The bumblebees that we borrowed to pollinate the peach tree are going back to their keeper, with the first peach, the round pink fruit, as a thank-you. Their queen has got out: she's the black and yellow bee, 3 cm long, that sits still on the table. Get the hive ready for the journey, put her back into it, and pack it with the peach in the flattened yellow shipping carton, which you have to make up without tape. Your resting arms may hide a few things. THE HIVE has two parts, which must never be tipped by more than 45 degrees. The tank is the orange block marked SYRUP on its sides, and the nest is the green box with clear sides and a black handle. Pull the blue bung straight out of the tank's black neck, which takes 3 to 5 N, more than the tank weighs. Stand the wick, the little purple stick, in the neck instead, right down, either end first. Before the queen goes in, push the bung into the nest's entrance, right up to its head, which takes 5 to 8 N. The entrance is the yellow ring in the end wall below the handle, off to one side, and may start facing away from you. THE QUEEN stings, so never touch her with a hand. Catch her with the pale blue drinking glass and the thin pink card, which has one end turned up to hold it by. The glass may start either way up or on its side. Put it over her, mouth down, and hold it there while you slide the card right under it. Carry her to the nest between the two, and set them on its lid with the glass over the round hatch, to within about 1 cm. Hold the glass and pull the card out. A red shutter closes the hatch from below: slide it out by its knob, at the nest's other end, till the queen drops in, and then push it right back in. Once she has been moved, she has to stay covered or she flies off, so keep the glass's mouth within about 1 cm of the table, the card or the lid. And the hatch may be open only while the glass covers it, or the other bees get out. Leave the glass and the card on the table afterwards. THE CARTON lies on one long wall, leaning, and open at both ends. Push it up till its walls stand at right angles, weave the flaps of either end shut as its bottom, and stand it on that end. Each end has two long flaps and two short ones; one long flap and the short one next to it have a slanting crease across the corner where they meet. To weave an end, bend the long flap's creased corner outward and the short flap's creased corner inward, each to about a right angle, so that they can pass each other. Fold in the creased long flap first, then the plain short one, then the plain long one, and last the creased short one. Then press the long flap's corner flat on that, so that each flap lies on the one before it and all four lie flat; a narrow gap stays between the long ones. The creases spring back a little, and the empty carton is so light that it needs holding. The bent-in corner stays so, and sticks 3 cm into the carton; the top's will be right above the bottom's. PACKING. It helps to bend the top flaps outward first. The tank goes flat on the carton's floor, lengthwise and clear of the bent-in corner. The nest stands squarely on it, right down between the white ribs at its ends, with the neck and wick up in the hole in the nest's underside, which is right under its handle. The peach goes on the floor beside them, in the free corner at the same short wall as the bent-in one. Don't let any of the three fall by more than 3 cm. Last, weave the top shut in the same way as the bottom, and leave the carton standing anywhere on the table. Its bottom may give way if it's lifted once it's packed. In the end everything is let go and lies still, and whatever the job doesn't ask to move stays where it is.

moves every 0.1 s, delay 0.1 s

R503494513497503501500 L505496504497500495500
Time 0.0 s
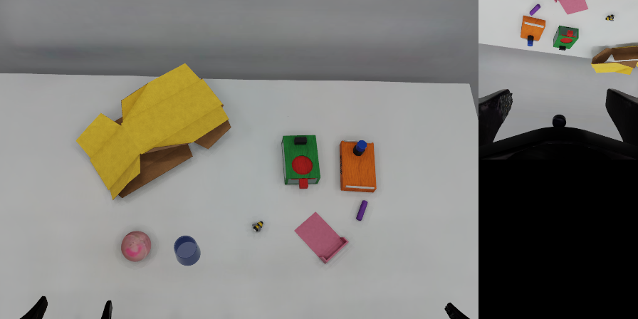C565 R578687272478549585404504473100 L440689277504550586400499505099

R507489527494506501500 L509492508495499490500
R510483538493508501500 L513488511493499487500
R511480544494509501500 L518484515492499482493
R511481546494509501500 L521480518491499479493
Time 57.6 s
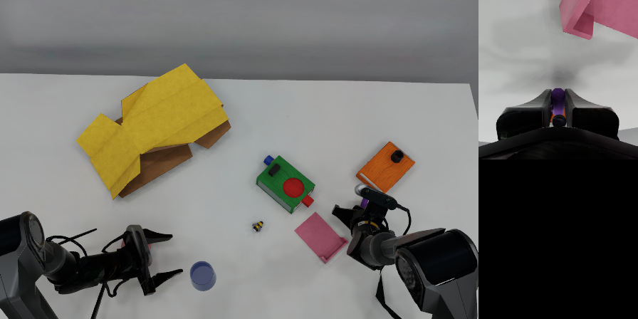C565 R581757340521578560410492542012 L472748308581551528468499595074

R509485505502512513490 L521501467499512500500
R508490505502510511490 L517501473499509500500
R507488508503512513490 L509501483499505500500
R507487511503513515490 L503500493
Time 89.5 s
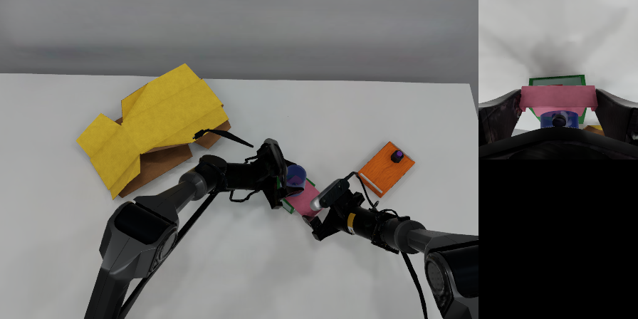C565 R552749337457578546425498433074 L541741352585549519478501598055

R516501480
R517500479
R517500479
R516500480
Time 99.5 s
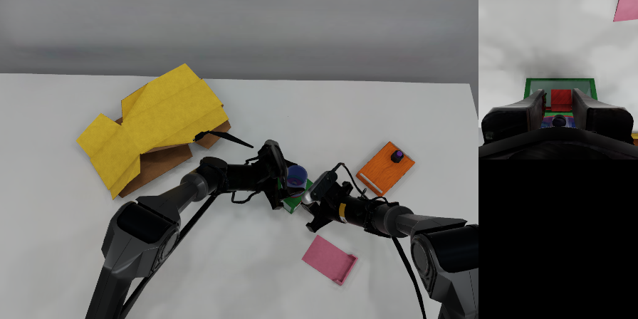C565 R547755344453577542433500426020 L542742353586548519478500598055

R500501500500501500481 L499502500
R501501500500501500481 L499502500
R501501500500501500481 L499502500
hold
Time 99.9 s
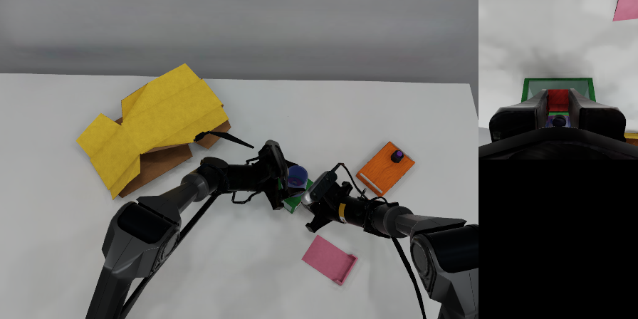C565 R547755344453577543433500426020 L542742353586548519478500598055

L499502500
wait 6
R505501497
R509501493
R512502489
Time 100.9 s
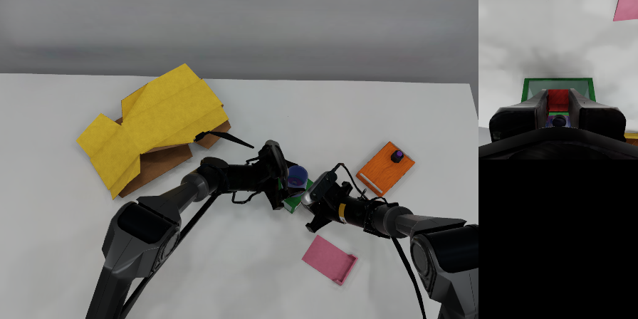C565 R547755344453577543433501426020 L542742353586548519478500598055

R515502486
R517502484
R518502484
R514502487
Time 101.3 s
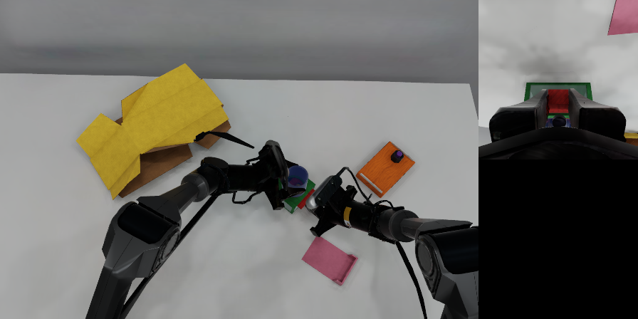C565 R550755342453577543433501426020 L542742352586548519478500598055

R513502488
R513501488
R513502487
R511501490
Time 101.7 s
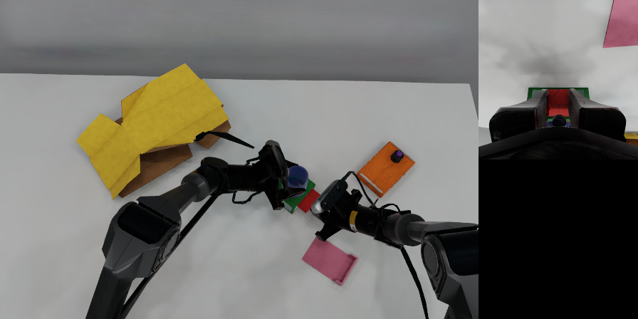C565 R553755340452577543433501425020 L542742352586548519478500598055

R510501490
R511502489
R512502488
R512501489
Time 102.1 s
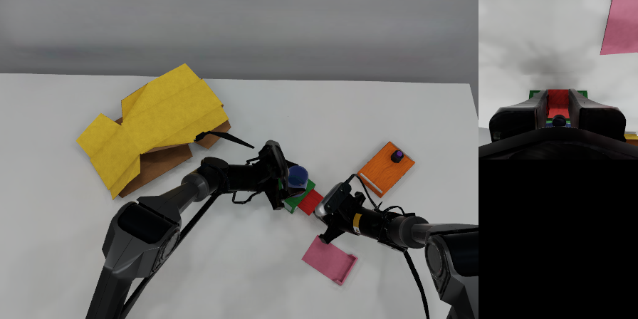C565 R554755338452577543433501425020 L542742352586548519478500598055

R509501491
R507501492
R506501493
R506501494
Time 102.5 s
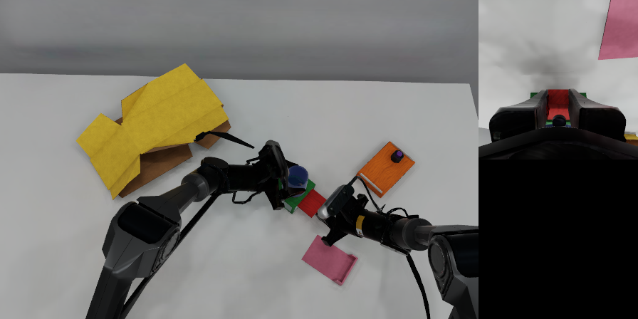C565 R556755337452576543433501425020 L542742352586548519478500598055

R506501494
R506501494
R505501495
R503501496
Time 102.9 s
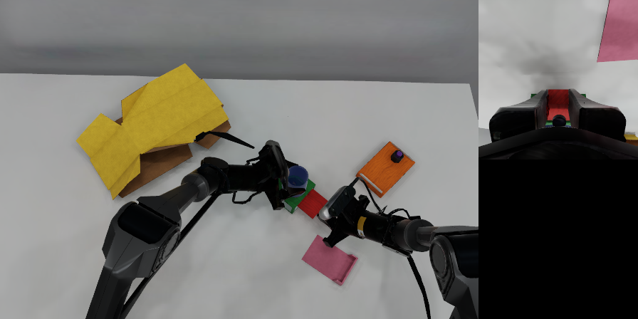C565 R557755336452577543433501426020 L542742352586548519478500598055

R502501498 L498501500
R501501498 L498501500
L498501500
L498501500
L498501501
L498501501
hold
R496501504
R491501508
R487500512
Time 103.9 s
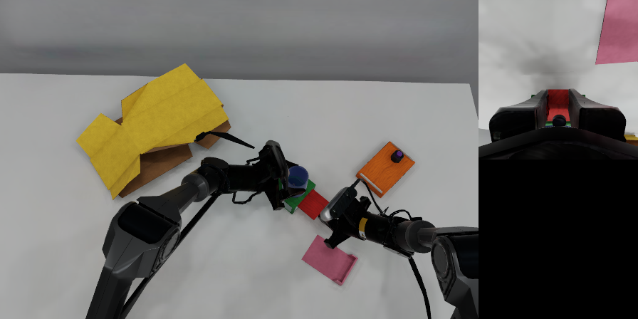C565 R557755336453577543433500426020 L542742352586548519478500598055

R484500515
R483500518
R482500519
R483500518
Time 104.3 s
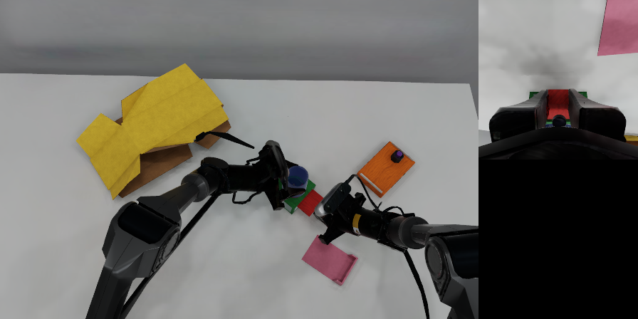C565 R553755339454578542433500426020 L542742352586548519478500598055

R484500517
R486500514
R489500512
R489500511
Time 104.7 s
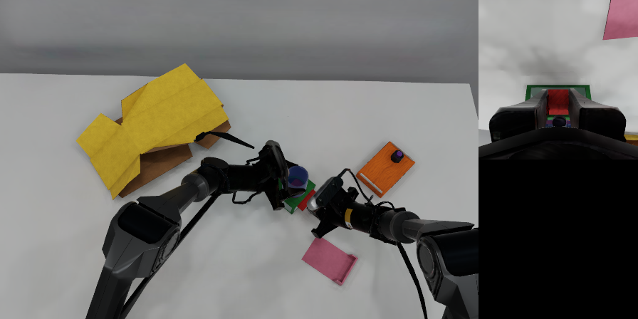C565 R550755341454578542433500426020 L542742352586548519478500598055

R489500512
R488500513
R488500513
R490500511
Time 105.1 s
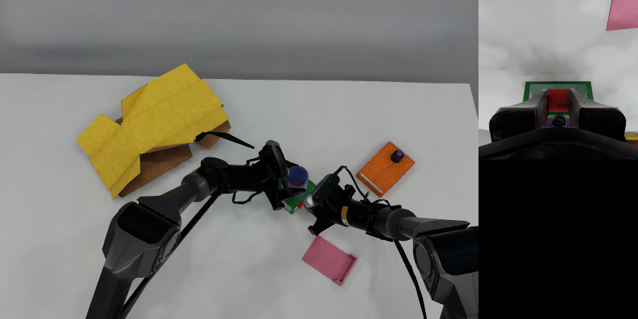C565 R549755343454578542433500426020 L542742352586548519478500598055

R492500509
R493500507
R494500507
R495500506
